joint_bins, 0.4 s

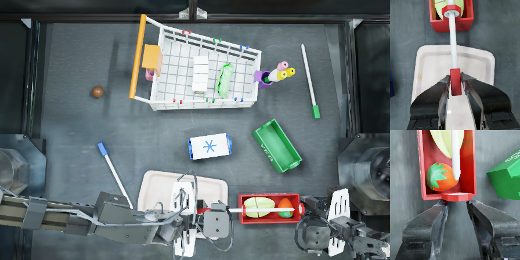R joints 54 -16 66 -48 48 87, -76 -275 48, 27 47 -84, 95 1 31, 23. L joints -13 18 15 19 28 -30, -87 -29 75, 3 -52 -85, -100 -2 -2, 13. Camera 0 1 862, 14 -1 -99, 0 -100 1

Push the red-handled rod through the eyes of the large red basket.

128 128 128 128 128 128 90 129 133 121 126 130 131 0
